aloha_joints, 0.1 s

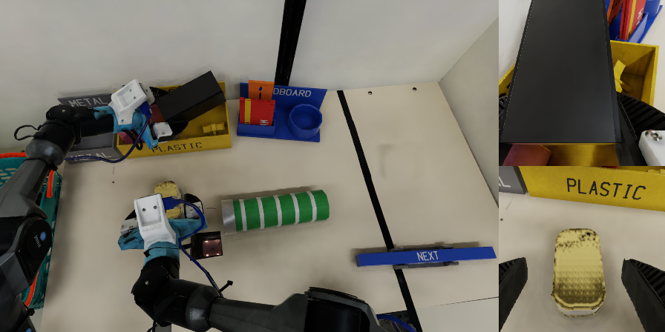R joints 69 120 -80 -66 49 105, 326 110 74, 78 11 -62, 13 -99 -1, 85. L joints -3 135 -106 -70 56 110, 560 79 92, 38 -78 -49, -92 -36 -15, 66. Camera 114 -36 706, 41 -7 -91, -13 -99 2
[-0.052, 2.358, -1.857, -1.218, 0.974, 1.919, 0.72, 1.209, 2.091, -1.403, -1.156, 0.859, 1.837, 0.92]

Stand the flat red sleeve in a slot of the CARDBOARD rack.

[-0.056, 2.359, -1.854, -1.210, 0.990, 1.909, 0.28, 1.209, 2.091, -1.403, -1.156, 0.859, 1.837, 0.92]
